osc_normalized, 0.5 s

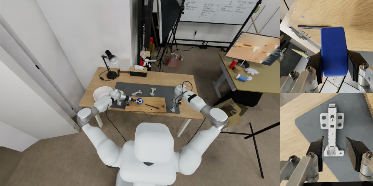R 578 -292 86, 15 -9 -99, 47 88 -1, 33. L 606 89 92, 23 -82 -53, 66 53 -53, 30. Camera -124 51 1162, 62 3 -79, 7 -100 2

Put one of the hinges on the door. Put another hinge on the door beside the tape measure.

[0.001, -0.002, 0.000, 0.000, -0.001, -0.001, 0.33, -0.081, 0.330, -0.170, -0.105, 0.152, 0.124, 1.00]
